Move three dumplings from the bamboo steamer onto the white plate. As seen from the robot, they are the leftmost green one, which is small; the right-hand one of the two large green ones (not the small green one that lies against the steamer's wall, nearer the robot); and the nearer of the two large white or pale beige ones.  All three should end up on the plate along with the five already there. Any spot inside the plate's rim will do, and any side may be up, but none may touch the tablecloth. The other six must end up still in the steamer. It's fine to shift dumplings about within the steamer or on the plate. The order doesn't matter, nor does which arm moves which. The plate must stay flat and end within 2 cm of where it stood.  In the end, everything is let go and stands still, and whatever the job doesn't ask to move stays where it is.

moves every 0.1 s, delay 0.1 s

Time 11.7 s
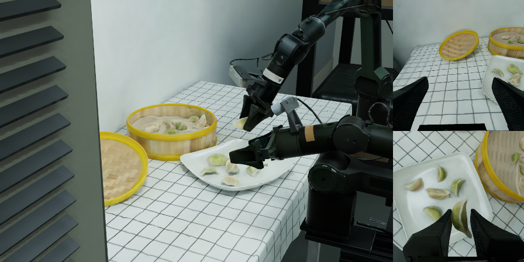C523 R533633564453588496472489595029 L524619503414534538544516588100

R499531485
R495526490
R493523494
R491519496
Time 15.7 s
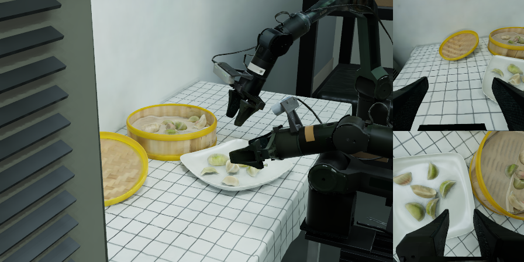C523 R524631575459591492455487588038 L524619503414534538544516588100

R480504534504487494500
R486503526503490495500
R487503525503489494500
R484503527503488494500
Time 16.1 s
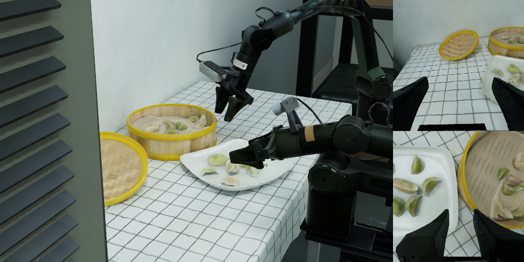C523 R518632585464593491445487582038 L524619503414534538544516588100

R481503533503486493500
R487503525502490495500
R489503522502490495500
R489502519501491495500
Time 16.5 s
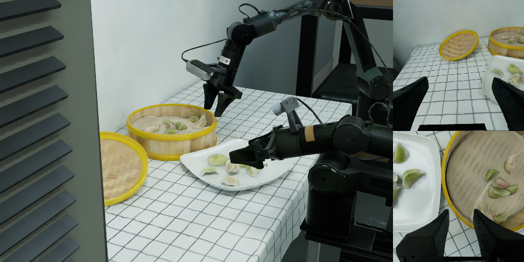C523 R510633595470595491435487575038 L524619503414534538544516588100

R489502519501491495500
R491502518501492496500
R494501513501493496500
R497501508500494497500
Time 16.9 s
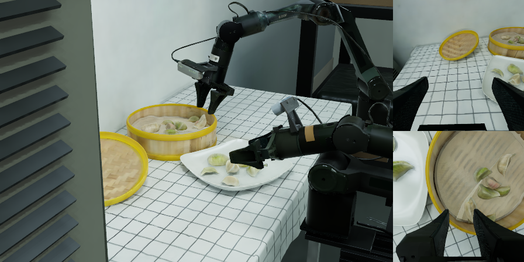C523 R506634601474596490429488569038 L524619503414534538544516588100

R498500506500496497500
R498500505499496497500
R498500505499496497500
R499501505499496498500
